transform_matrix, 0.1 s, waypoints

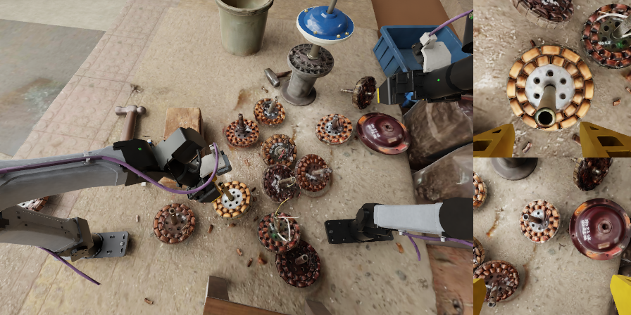R 275 -443 320, 48 -1 -88, 2 -100 2, 93. L 128 32 132, -5 -61 -79, -93 -25 26, 45. Camera -82 -3 716, 45 -4 -89, -6 -100 2
right matrix: 0.878 0.019 0.478 0.275 0.025 -1.000 -0.006 -0.443 0.478 0.017 -0.878 0.320; gripper: 0.093
left matrix: 0.357 -0.933 -0.053 0.128 -0.748 -0.252 -0.614 0.032 0.559 0.259 -0.788 0.132; gripper: 0.045

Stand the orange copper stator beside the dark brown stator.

right matrix: 0.878 0.019 0.478 0.274 0.025 -1.000 -0.006 -0.443 0.478 0.017 -0.878 0.320
left matrix: 0.362 -0.930 -0.061 0.126 -0.729 -0.242 -0.640 0.003 0.581 0.276 -0.766 0.101
